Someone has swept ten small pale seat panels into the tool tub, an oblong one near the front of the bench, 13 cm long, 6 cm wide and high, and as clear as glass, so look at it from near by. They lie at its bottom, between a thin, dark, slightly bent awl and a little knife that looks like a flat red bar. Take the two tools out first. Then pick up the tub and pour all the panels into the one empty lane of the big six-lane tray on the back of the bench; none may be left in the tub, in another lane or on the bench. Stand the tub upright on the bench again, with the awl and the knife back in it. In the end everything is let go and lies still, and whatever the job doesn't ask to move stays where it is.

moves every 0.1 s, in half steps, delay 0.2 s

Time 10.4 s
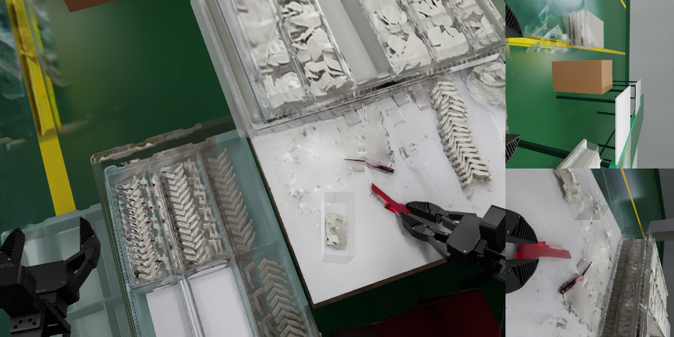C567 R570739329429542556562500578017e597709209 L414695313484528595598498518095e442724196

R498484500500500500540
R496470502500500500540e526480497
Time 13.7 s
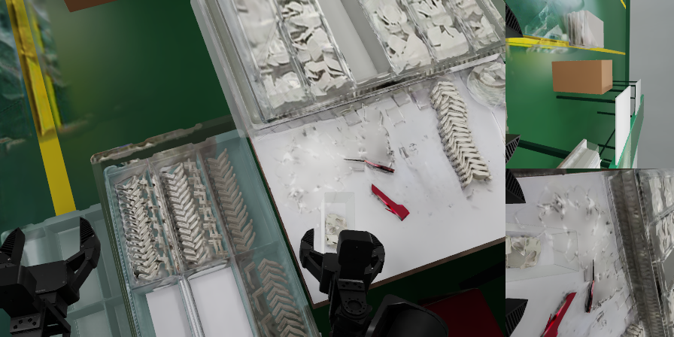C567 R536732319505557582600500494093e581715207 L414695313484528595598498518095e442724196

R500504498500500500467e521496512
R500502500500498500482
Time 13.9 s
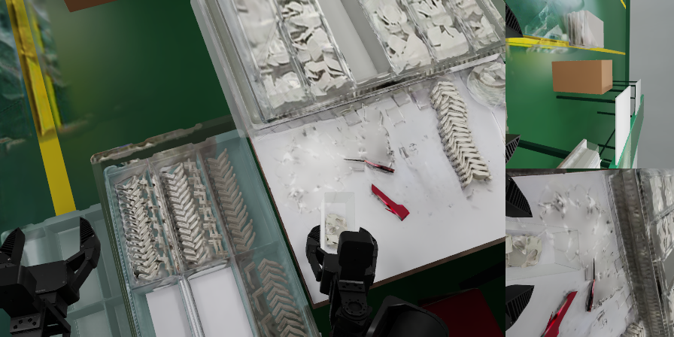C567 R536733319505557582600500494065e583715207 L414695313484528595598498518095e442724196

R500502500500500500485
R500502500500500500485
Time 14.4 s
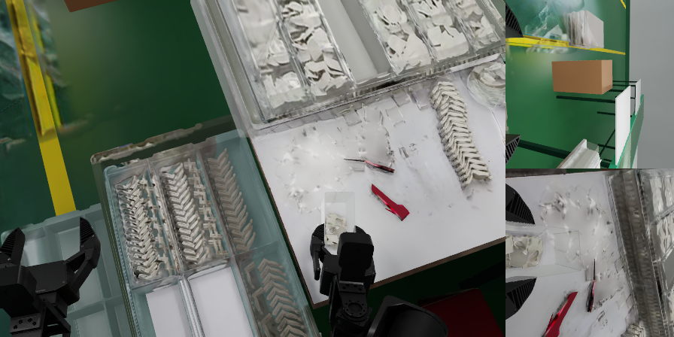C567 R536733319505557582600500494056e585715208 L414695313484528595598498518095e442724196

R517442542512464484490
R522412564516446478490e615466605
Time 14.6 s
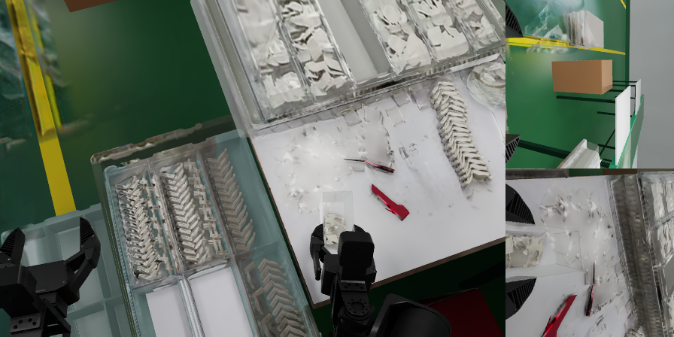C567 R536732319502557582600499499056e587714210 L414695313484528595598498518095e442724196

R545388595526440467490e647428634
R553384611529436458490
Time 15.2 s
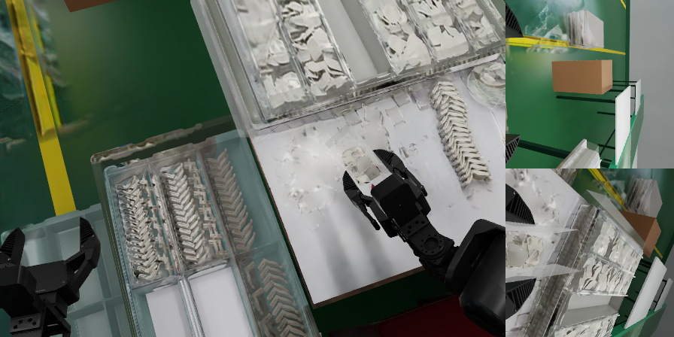C567 R545706345465546581574461554056e624687240 L414695313484528595598498518095e442724196

R555452624529456436490
R549464629528458432490
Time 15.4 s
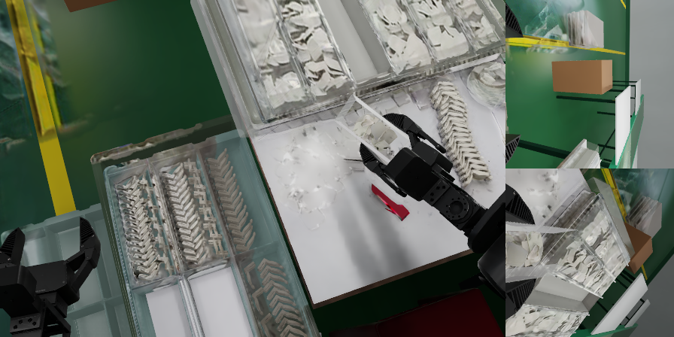C567 R550698357458545579553441561056e630673246 L414695313484528595598498518095e442724196

R541478630526462428490
R535490629523466425490
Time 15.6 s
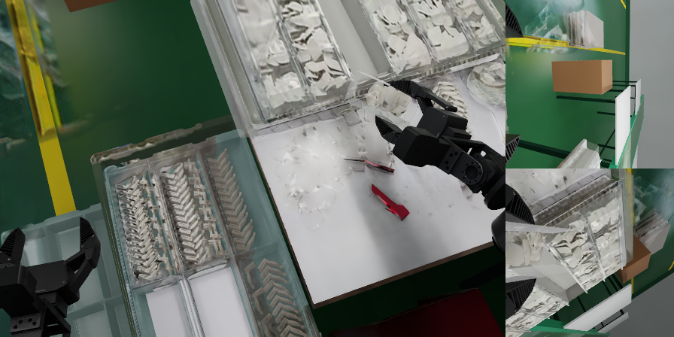C567 R555694370456547577526425561056e631662254 L414695313484528595598498518095e442724196

R521502624519468423490
R514512621517468421490
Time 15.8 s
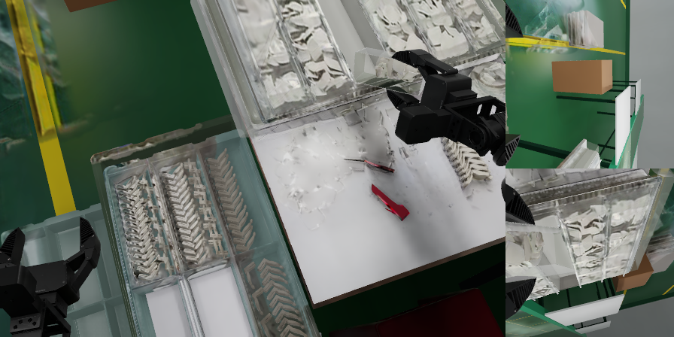C567 R558691383458551575496416554056e629652264 L414695313484528595598498518095e442724196

R510516604510472432490
R509518590505478443490
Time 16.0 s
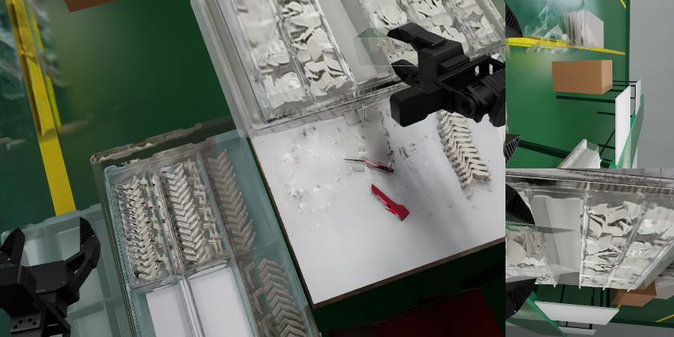C567 R559691396464556574465418545056e623642276 L414695313484528595598498518095e442724196

R505514560503484459490
R502510538501490476490
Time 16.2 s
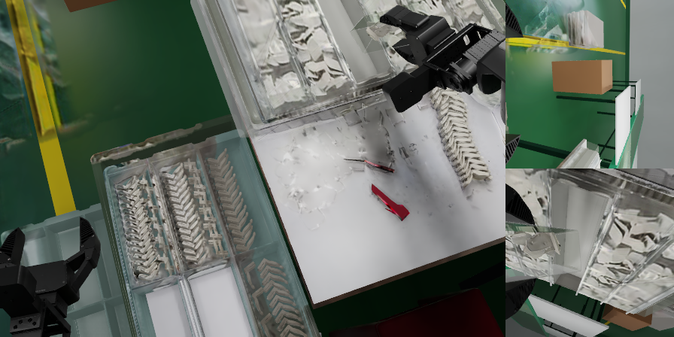C567 R560693406471562573442428538056e614635285 L414695313484528595598498518095e442724196

R506508517499496490490
R503502506
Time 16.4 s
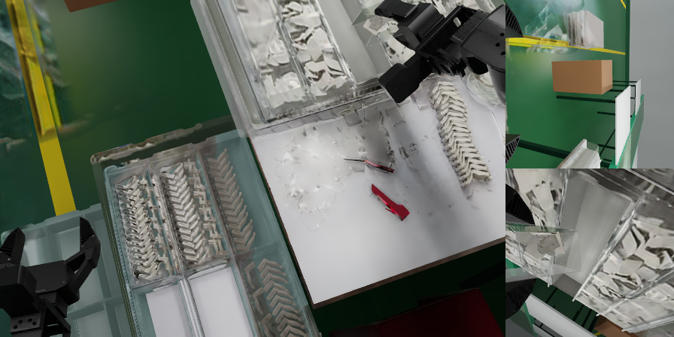C567 R560694411475565572431436534056e607632291 L414695313484528595598498518095e442724196

hold
hold
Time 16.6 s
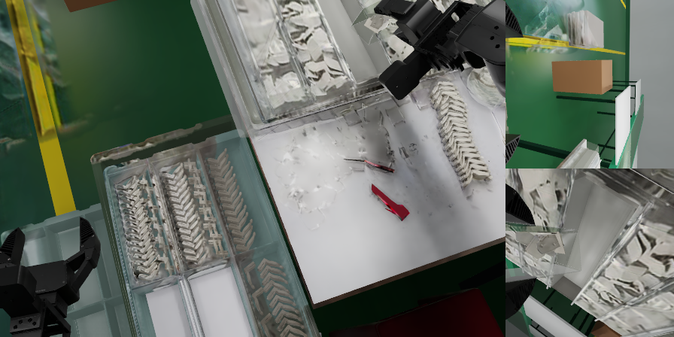C567 R560695413476566571429438533056e605631293 L414695313484528595598498518095e442724196

hold
hold
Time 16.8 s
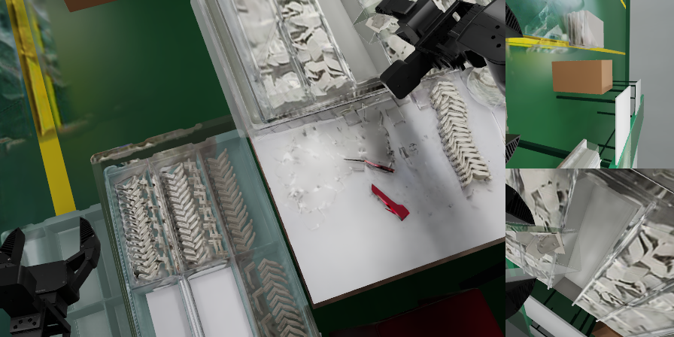C567 R561695413476566572429438534056e605631293 L414695313484528595598498518095e442724196

R494498501503494494490
R492496501507490487490
R484492504511478477490
R474488505516466468490
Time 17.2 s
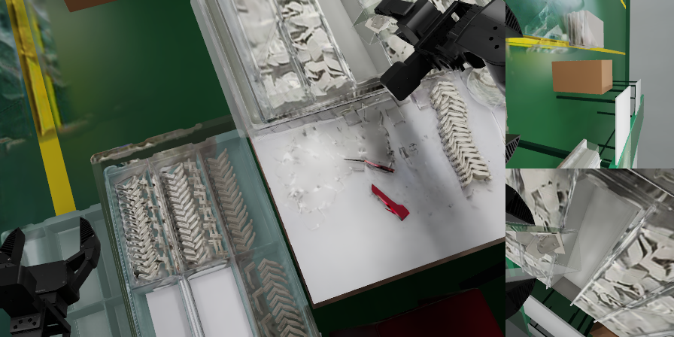C567 R560695413477566572426440531056e605631293 L414695313484528595598498518095e442724196

R474488505522464463490
R476488501526466461490
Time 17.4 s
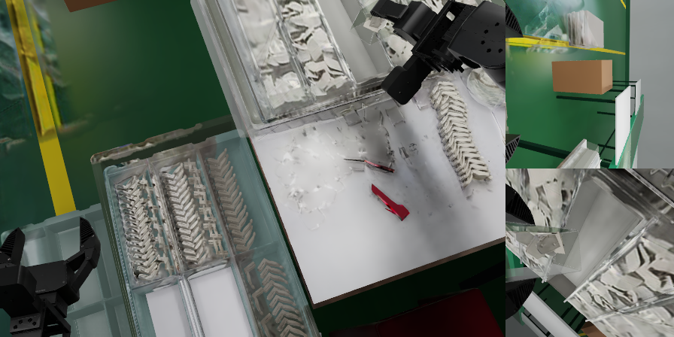C567 R558695413476565572418446520056e603630293 L414695313484528595598498518095e442724196

R471494493530466462490
R469496490532466464490
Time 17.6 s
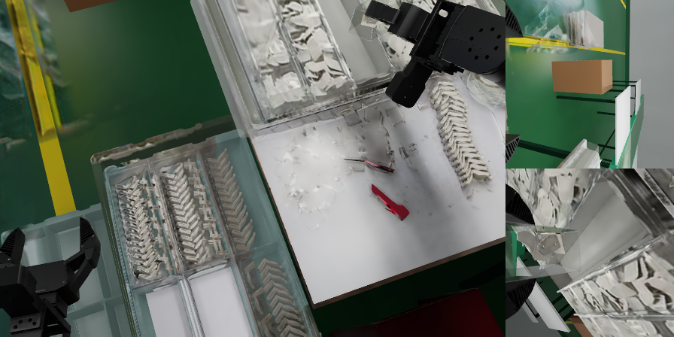C567 R556694414475562575409458505056e602628294 L414695313484528595598498518095e442724196

R473504479539472469490
R477506477545476475490
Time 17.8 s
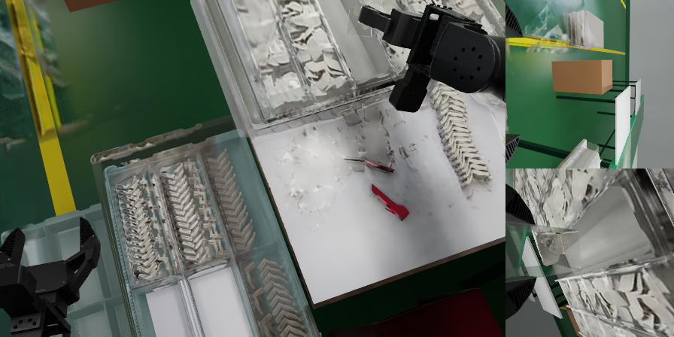C567 R553693413474556579405472489056e602627293 L414695313484528595598498518095e442724196

R484518468547484484490
R490522467549490492490
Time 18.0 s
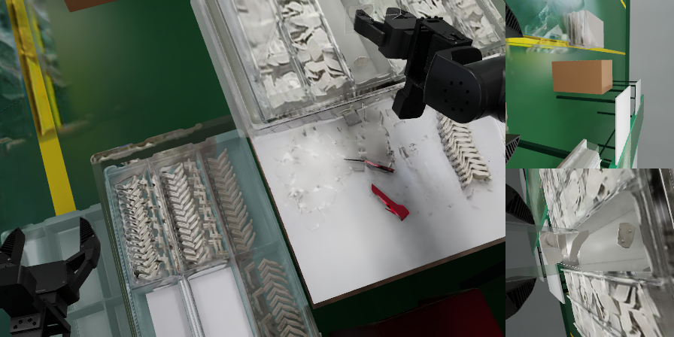C567 R551692412472545585404486476056e605628292 L414695313484528595598498518095e442724196

R498530470534496500490
R501528478519498504490e506542503
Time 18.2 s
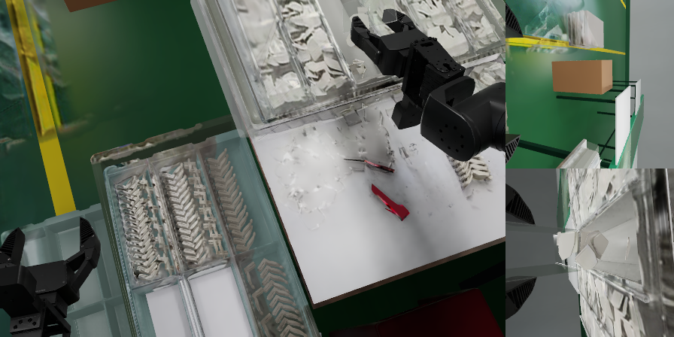C567 R549692410469529591405497469056e607632291 L414695313484528595598498518095e442724196

R499508492510500503490
hold
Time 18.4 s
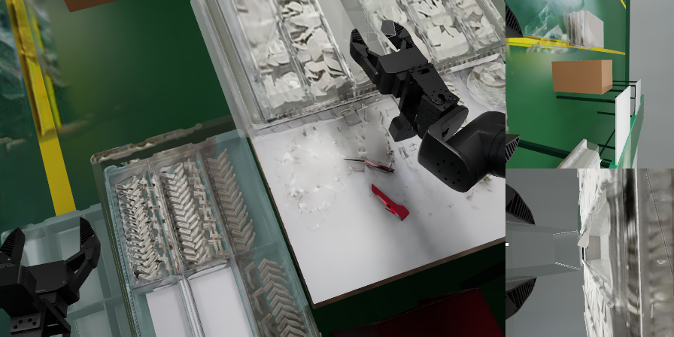C567 R549695407468520593405500467056e608637291 L414695313484528595598498518095e442724196

R498494502
R496494502
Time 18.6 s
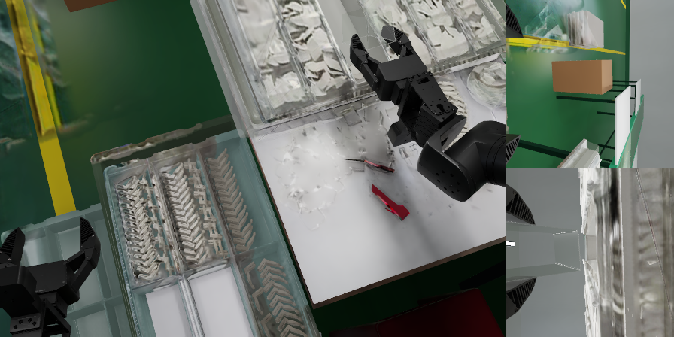C567 R550697406468518593405500468056e609639291 L414695313484528595598498518095e442724196

R498496502
R498496500
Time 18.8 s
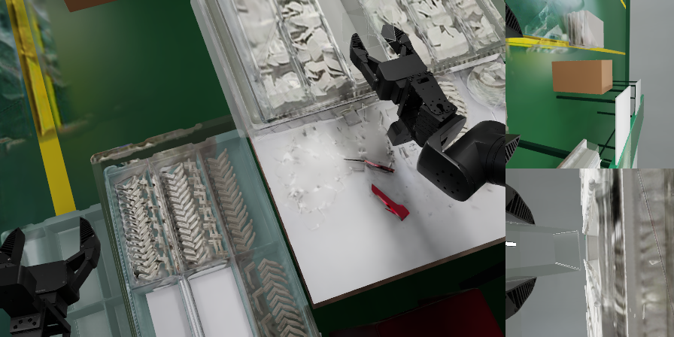C567 R550696406468517593405500468056e609639292 L414695313484528595598498518095e442724196

hold
hold
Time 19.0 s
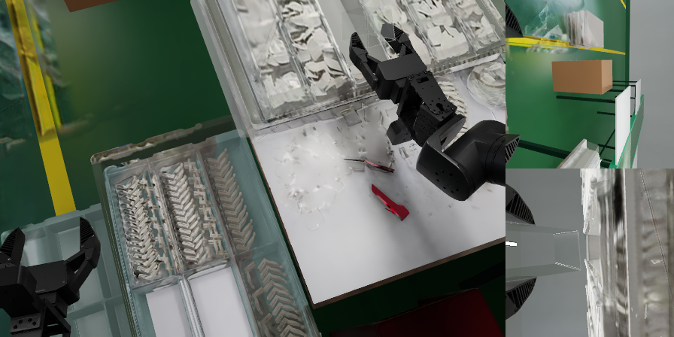C567 R550696406468517593405500468056e609639292 L414695313484528595598498518095e442724196

hold
R501494492495500513490
R504490485489502525490
R508480469480506551490
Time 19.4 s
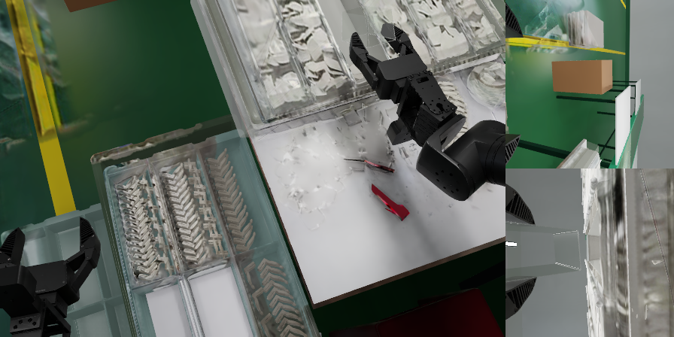C567 R550696406468517593405498468056e609639291 L414695313484528595598498518095e442724196

R505470453472506570490
R501474441467510580490
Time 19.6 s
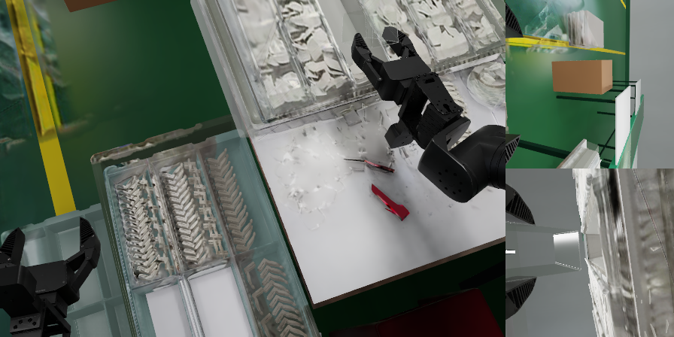C567 R551695404467518593406484470056e612640288 L414695313484528595598498518095e442724196

R499474438463512583490
R492484430463514583490
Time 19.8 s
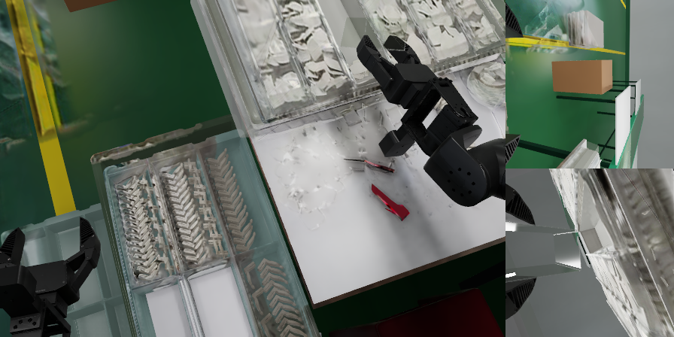C567 R552693399466520592413456477056e618643282 L414695313484528595598498518095e442724196

R490486431463516583490
R481502422461518581490
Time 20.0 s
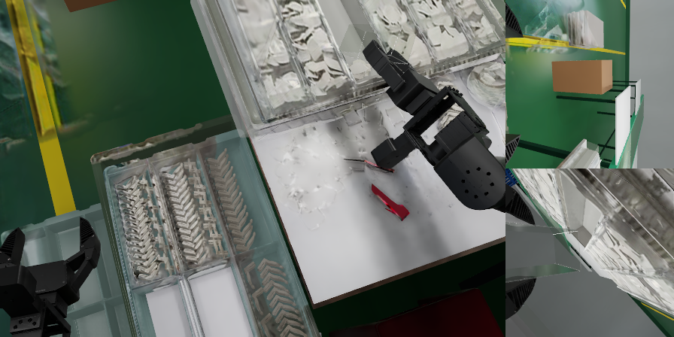C567 R553692392465522591430429490056e624647275 L414695313484528595598498518095e442724196

R481506420463522579490
R472516413463524577490
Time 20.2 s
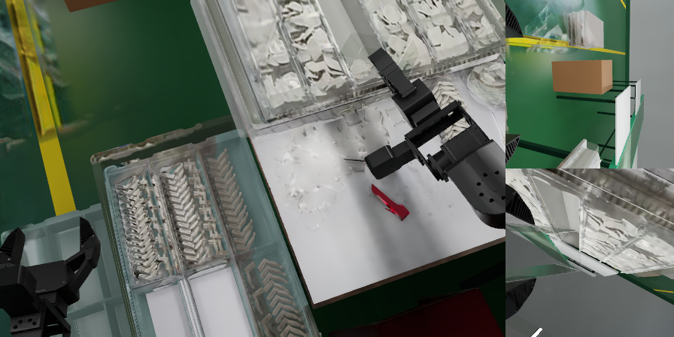C567 R552692385464525590455411506056e627650269 L414695313484528595598498518095e442724196

R469522411463526577490
R465532407462530575490
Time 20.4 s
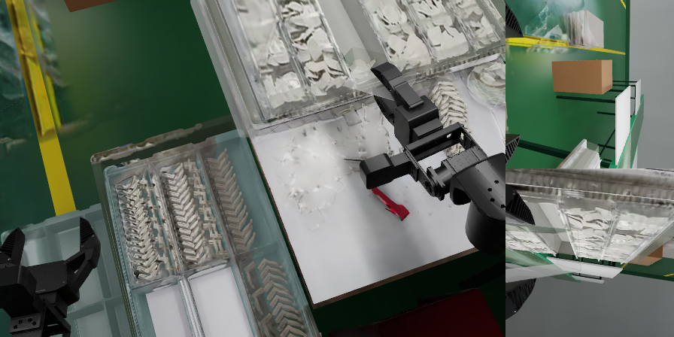C567 R551694377465527590484404523056e629653264 L414695313484528595598498518095e442724196

R467538407462532575490
R465542403462536575490
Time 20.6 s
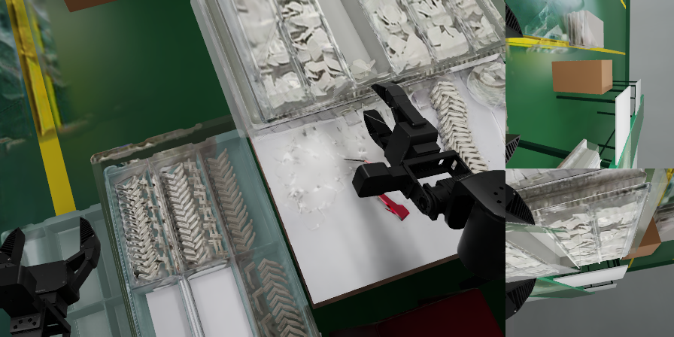C567 R548698368467530589515408537056e630656261 L414695313484528595598498518095e442724196

R466546403462540575490
R465548405464544573490e490586467
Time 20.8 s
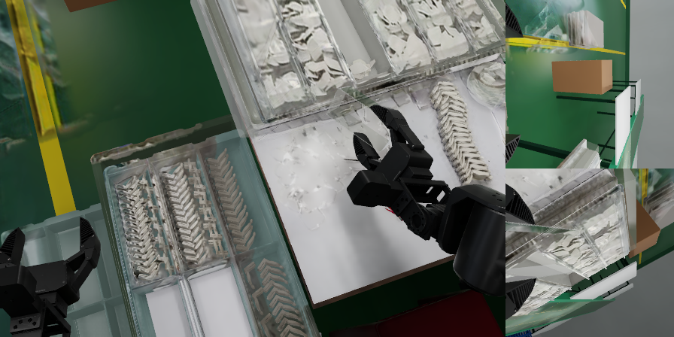C567 R546702358470534589544422545056e630659260 L414695313484528595598498518095e442724196

R467558405464548569490e478620450
R461568406465552563490
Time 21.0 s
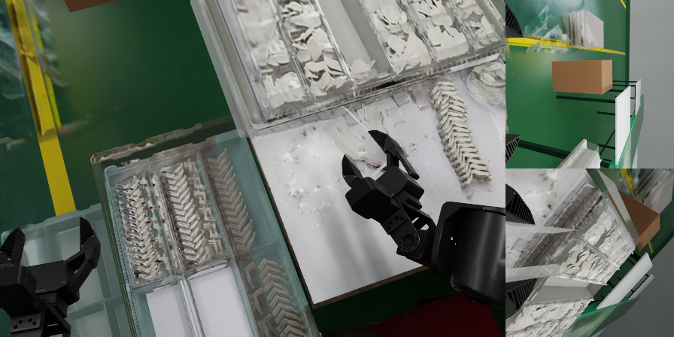C567 R543707348475539589570443544056e630665257 L414695313484528595598498518095e442724196

R461578408464556557490
R463580426471542544490
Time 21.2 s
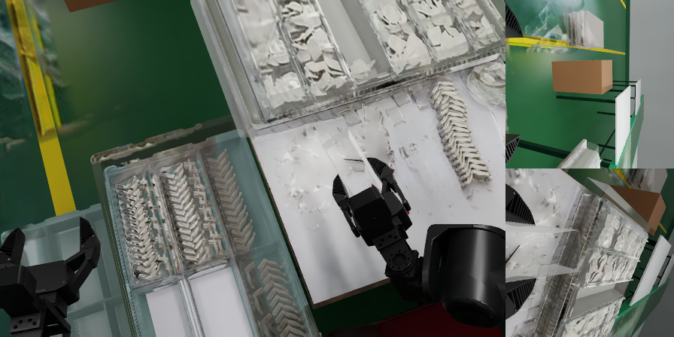C567 R541714339483545588588467534056e627678252 L414695313484528595598498518095e442724196

R471578445479530531490
R491562471488518516490
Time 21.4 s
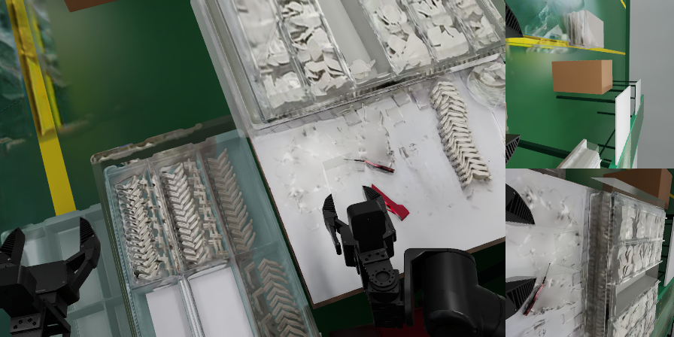C567 R537722330490552585598488519056e620692245 L414695313484528595598498518095e442724196

R494548483493506507490e477528462
R500520496e485516478
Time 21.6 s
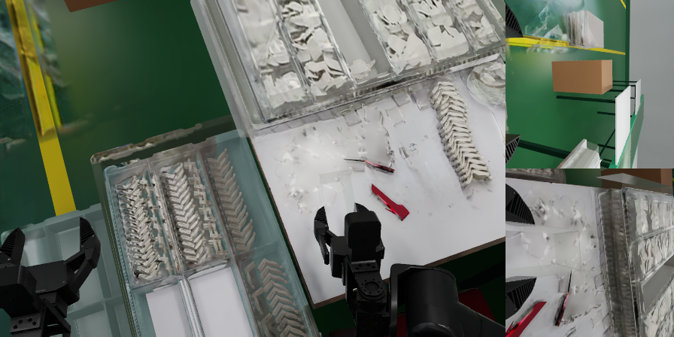C567 R535729326493556583600498510056e615699240 L414695313484528595598498518095e442724196

R502510496
hold
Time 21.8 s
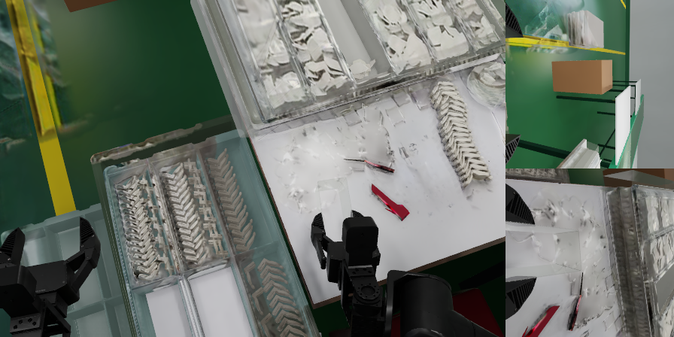C567 R535732325493557582600500508056e614701236 L414695313484528595598498518095e442724196

hold
hold
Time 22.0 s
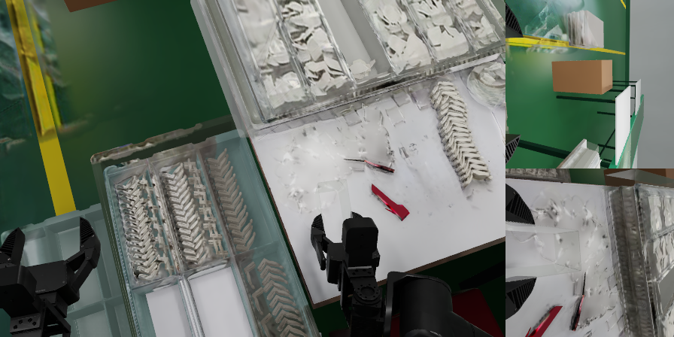C567 R535733324493557582600500508056e613702235 L414695313484528595598498518095e442724196

R500502498500502500525
R500502498500502500525
R498486502500498500521
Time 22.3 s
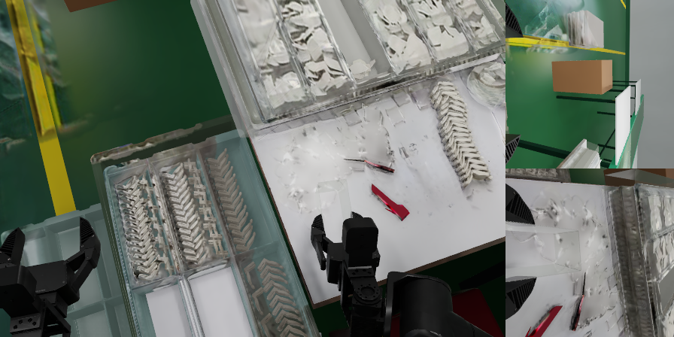C567 R535733325494557582600500508057e613702235 L414695313484528595598498518095e442724196

R501470506504498500509
R518432516512488501500
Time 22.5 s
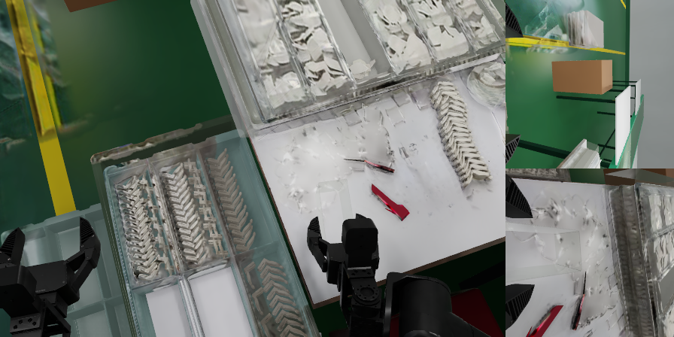C567 R535733324494558581600500508075e613702235 L414695313484528595598498518095e442724196

R530412519512478503500
R571426518514462502500e590358429
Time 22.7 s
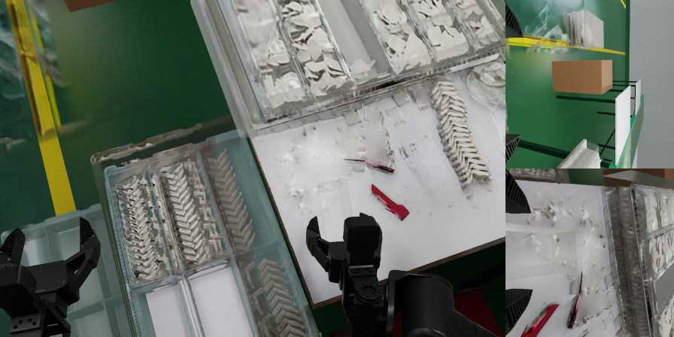C567 R535729325492556582599500510080e616699236 L414695313484528595598498518095e442724196

R598450513514446502500e563352352
R631492505512434499500e530364329
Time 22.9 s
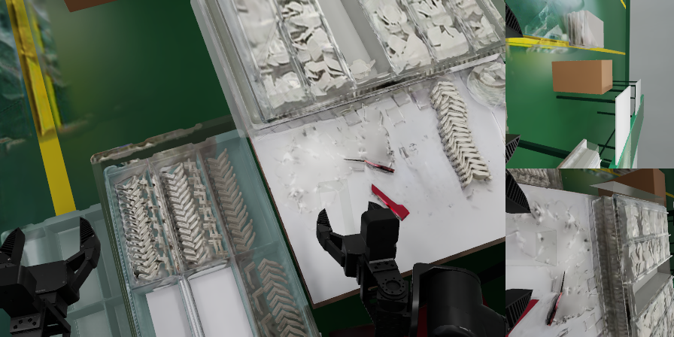C567 R538720327482552583598502520080e623689235 L414695313484528595598498518095e442724196

R642512506512430497500e511392368
R630524495507442493500e503420409
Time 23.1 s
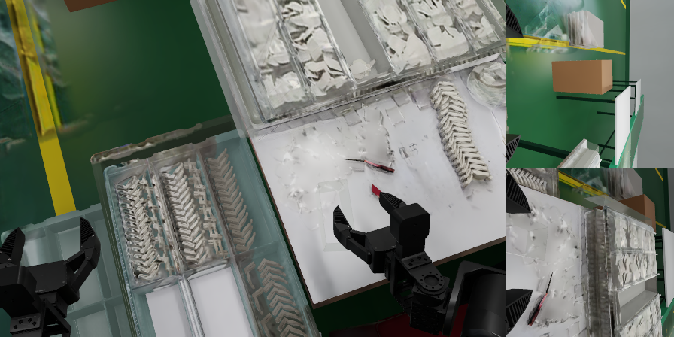C567 R543717328467548581593504536080e628679225 L414695313484528595598498518095e442724196

R626554489505440491500e503450455
R618584492503442494500e506484503
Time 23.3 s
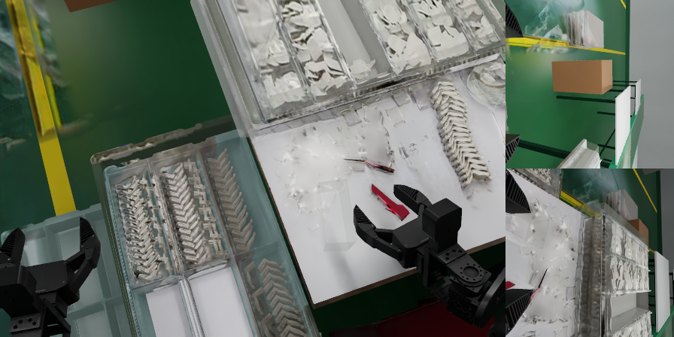C567 R551717330453544576586503551080e629673216 L414695313484528595598498518095e442724196

R586582496500462496500
R551564502498484496500
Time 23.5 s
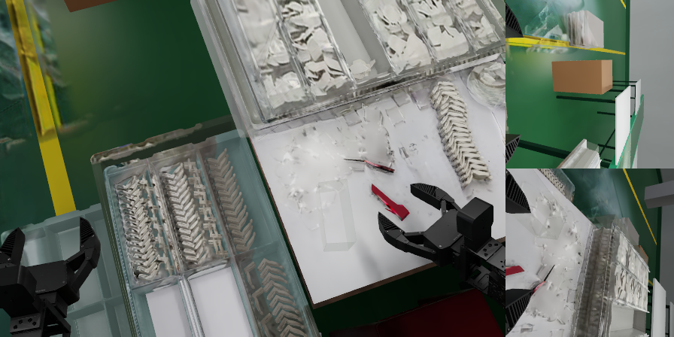C567 R560721329438543566573500568080e629669213 L414695313484528595598498518095e442724196

R510524503500494500500
R504508504
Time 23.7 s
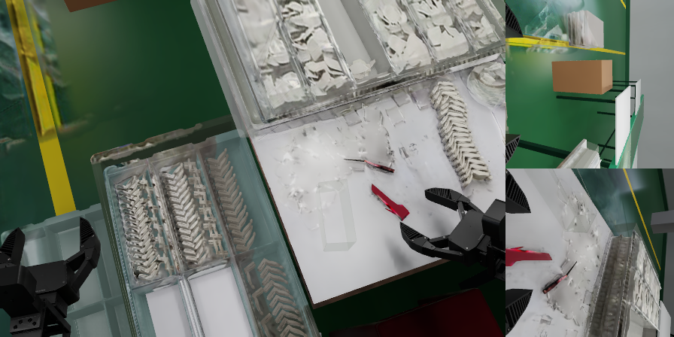C567 R568729328432544558565500576080e630669215 L414695313484528595598498518095e442724196

hold
hold
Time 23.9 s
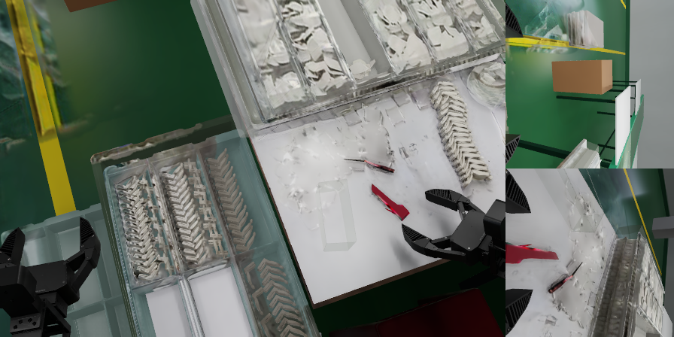C567 R569731328431545557563500577080e630670217 L414695313484528595598498518095e442724196

R498514504500500500460
R497530506500500500460
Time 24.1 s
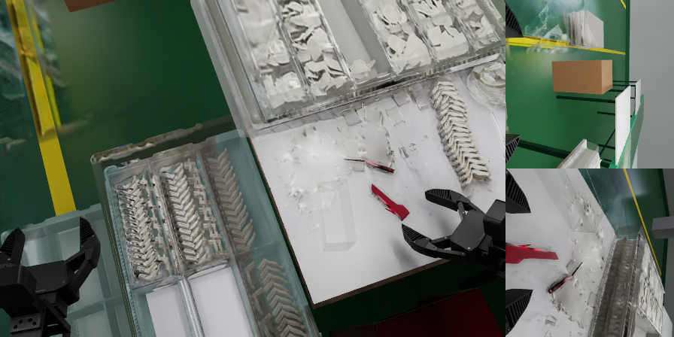C567 R569731328431544557563500577080e630670217 L414695313484528595598498518095e442724196

R495540507500500500460
R495540505500502500460
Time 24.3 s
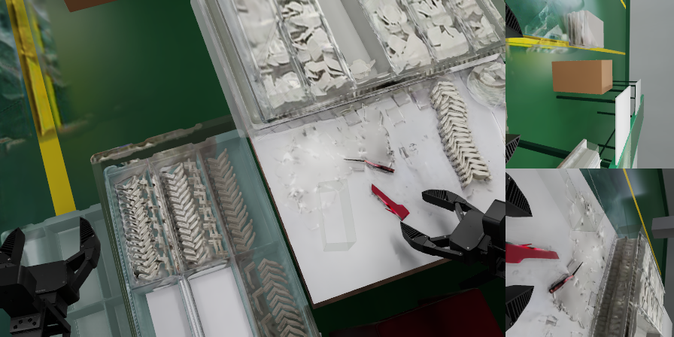C567 R569733329431544557563500577064e630671218 L414695313484528595598498518095e442724196

R496524502500502500460
R498508500500500500469
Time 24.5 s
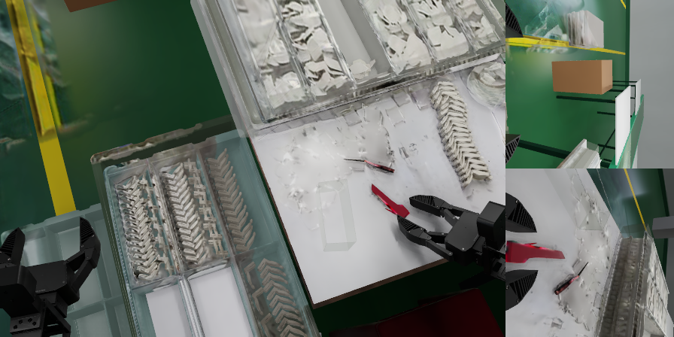C567 R569737329431544557564500577037e630672219 L414695313484528595598498518095e442724196

R500502502500500500485
R502502500500500500484
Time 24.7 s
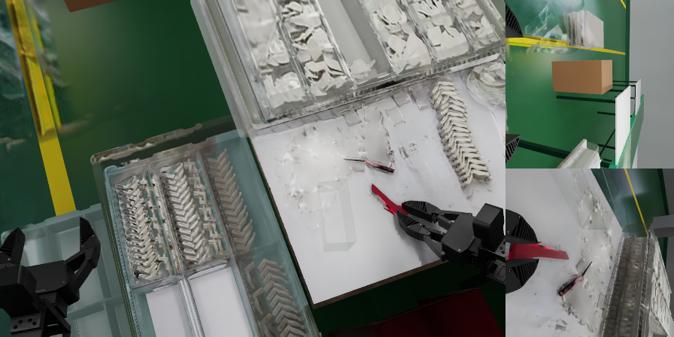C567 R568739330431544557564500577016e630673220 L414695313484528595598498518095e442724196

R500502500500500500484
hold
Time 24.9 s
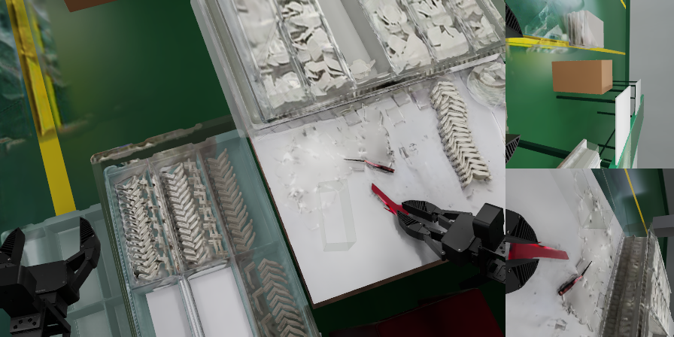C567 R568739330431544557564500577017e630673220 L414695313484528595598498518095e442724196

R500482500498498496490
R500462498495498493490
R489416491488484481490
R478382484481470472490
